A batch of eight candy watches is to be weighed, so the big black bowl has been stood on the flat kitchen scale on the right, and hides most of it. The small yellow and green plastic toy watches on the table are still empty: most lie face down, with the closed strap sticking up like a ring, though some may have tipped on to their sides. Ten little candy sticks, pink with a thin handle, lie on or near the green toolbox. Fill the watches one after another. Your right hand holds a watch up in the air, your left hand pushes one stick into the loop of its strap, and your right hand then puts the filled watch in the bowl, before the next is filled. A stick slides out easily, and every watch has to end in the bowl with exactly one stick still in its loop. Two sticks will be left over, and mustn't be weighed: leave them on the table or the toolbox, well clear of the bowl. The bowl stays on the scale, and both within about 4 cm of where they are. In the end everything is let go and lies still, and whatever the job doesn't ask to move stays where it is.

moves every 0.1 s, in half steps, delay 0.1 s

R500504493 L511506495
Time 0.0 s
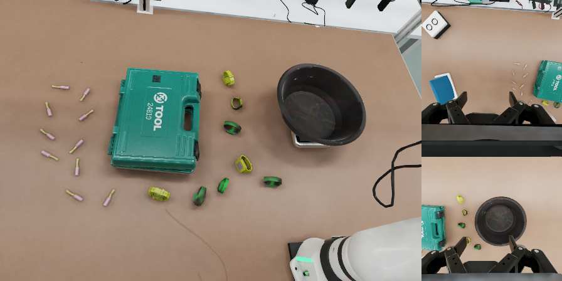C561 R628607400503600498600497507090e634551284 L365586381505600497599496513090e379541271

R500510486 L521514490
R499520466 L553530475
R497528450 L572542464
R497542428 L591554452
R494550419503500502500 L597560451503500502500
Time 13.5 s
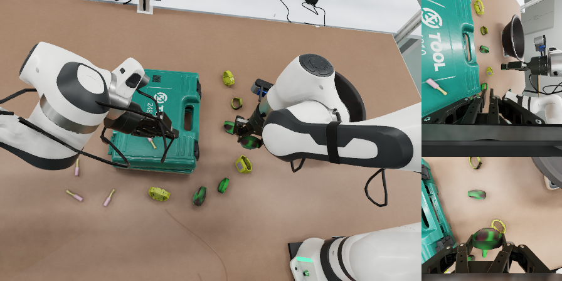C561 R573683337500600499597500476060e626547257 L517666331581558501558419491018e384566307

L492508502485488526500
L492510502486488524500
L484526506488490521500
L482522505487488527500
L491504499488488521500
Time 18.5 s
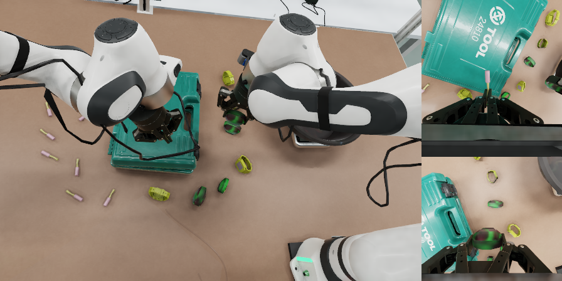C561 R558671352500600500595500468060e624548267 L515673332543590500583460539006e412553282

R460466538498506499490 L550472497511518450494
R476480525 L549480501512514453494
R490492508 L533488505509508468494
R495496504 L534488503509508468494
R496496502 L526486500507508478494
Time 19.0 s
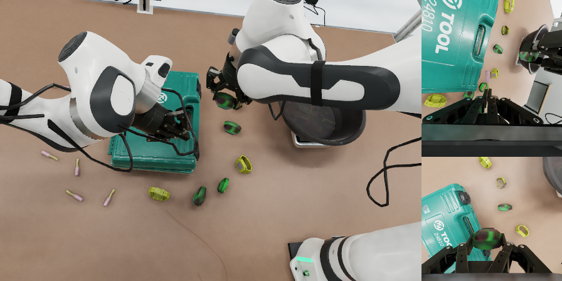C561 R551665360500600500594500465060e622550275 L526667332573568501566429523006e403558294

R497496501 L535490509508506469494
L527494503509504479494
L536490507510502471494
L526492505510506478494
L545488515513504466494
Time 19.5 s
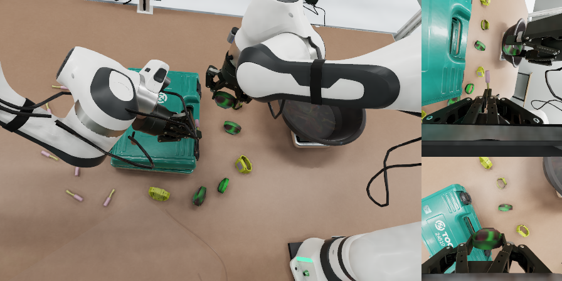C561 R551665360500600500594500465060e622550275 L534665332586550501550414513006e392579315

L561490524517506456494
L574496525517504456494e488708547
L570508532513502466494e512664518
L552500522507500486494
L538488518
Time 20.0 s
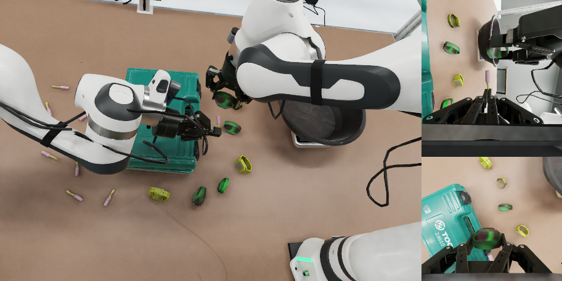C561 R551665360501600500594499465060e622550275 L549666337597522501522403501006e387619327

L519490508
L505502503
L497504501
hold
L499494502
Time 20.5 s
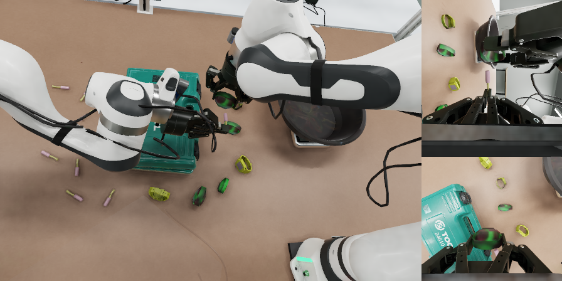C561 R551665360501600500594499465060e622550275 L552665339597523502523403501006e392619326

L499496502
hold
hold
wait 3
L493484500
L487468498
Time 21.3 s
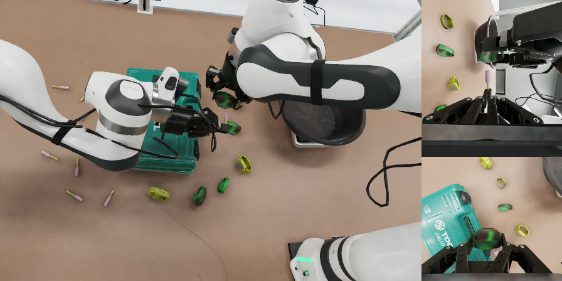C561 R551665360501600500594499465060e622550275 L552664339597522502522403500006e391619326

L487474508
L495492516
L502506530
L501504542
L500498543
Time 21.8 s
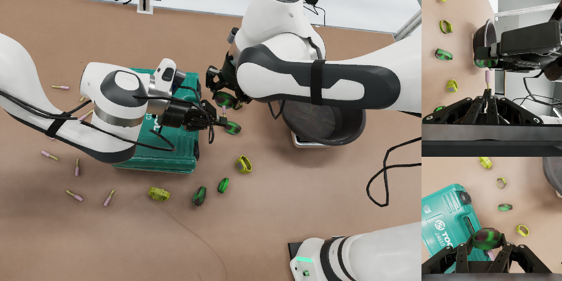C561 R551665360501600500594499465060e622550275 L550661343598522502522402500006e389615326

L502498537
L501504527
L503504524
L502504516
L503504509
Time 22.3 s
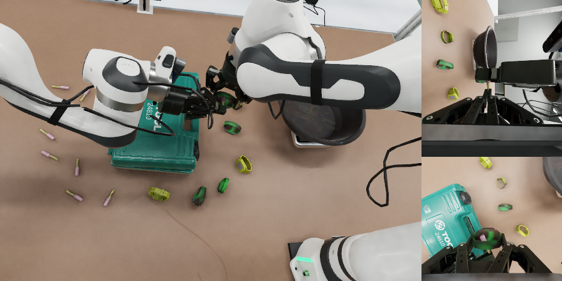C561 R551665360500600500594499465060e622550275 L550661352598522502522402500006e390611326

L502506504500500500517
L503508502500500500517
L502504501500500500516
L502502501500500500507
hold
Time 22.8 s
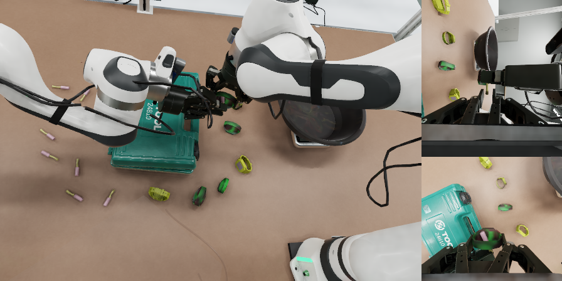C561 R551665360500600500594499465060e622550275 L550663352597522502522402500023e390611326

hold
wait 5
L493498493
L484496487
R509502504 L463494473
R522502507 L445492464
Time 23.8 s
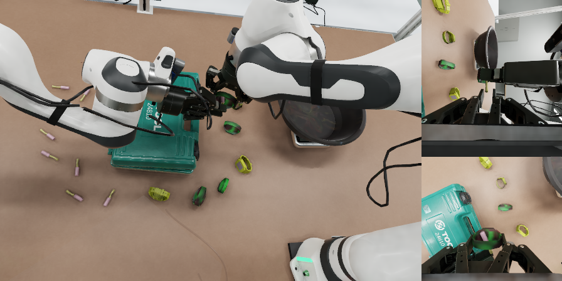C561 R551665360501600500594499465060e622550274 L549662351597523502523403500023e388610326

R551506514 L434496459516504505500
R569508519502502501490 L432500462528506512500
R592510527 L423506461545512523500
R603512529500502500490 L411512460557518530500
R613514532 L402520467562526536500
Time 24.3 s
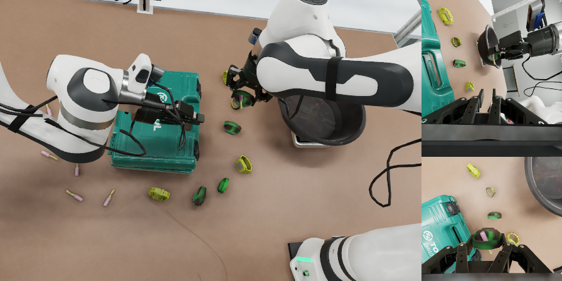C561 R568666365501600500593500463060e625549272 L531663342594533502532409473023e377602325

R613514532500502500490 L404522470565532536500
R609512531 L413526476563536535500
R609512531502504501490 L416530478562540536500
R611514532 L421532486560544537500
R612514533500502500490 L422530487557548537500
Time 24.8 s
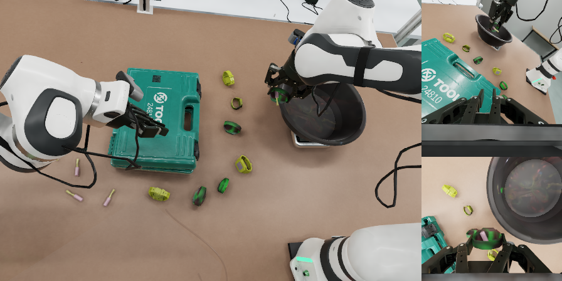C561 R598670373500600500592500461060e629548271 L508669335579561502535457417023e376569310

R609514534 L424530488553552535500
R609516534500502500490 L423534490551554536500
R611522535 L425534491545558537500
R609526534501502498490 L426534492542560538500
R601542533 L422534494536564536500
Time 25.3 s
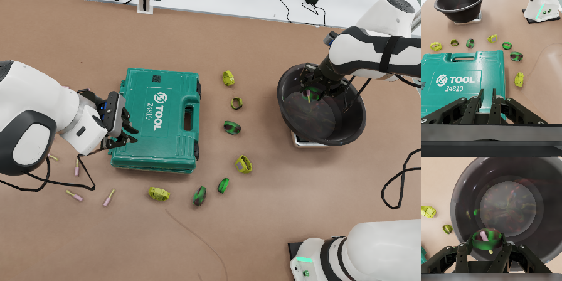C561 R628674381500600500591500459060e634550277 L489677333556583502490509401023e382550290

R593554530500502500490 L422534494535566535500e499478458
R564574523 L418534494530568534500
R539584516 L418534494527570535500
R509588508 L413540490520572535500
R504582505 L413542490516572534500
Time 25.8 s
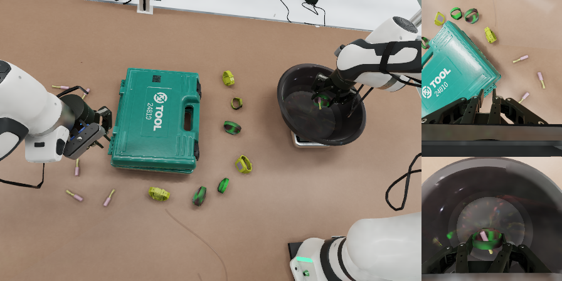C561 R645691386500600500590500457060e640555291 L469686331528596501428522434023e382544279

R502558504 L416548493511564531500
R501538506 L422552494506558528500
R501518503 L445552492503546521500
R501514503 L462550496502532516500
R501510503 L482542498500518507500
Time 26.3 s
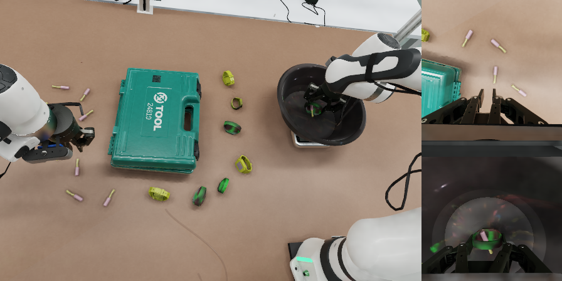C561 R646703386500600500590500457060e642559299 L450698329503600501402503482023e383544280

R501508503 L491532499499508504500
R501506503501500498514 L499514502
R501504503501500498510 L499506497
R502504501499502497510
L498502496
